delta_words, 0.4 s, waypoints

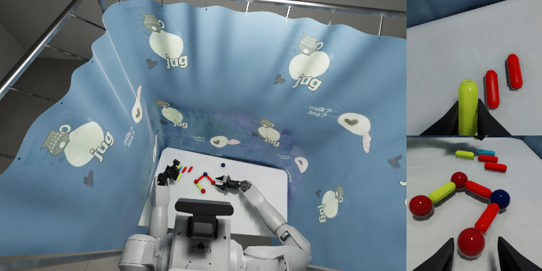R 127 1359 385, -90 37 25, 26 -2 97, 45. L -151 1344 474, 39 71 59, 83 1 -55, 18. Camera 1400, 2 87 49, 100 -2 0

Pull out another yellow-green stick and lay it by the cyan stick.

R left 2 down 4 near 14 tipnear 1 cw 10 open 2 L left 30 down 18 away 18 ccw 3 close 14
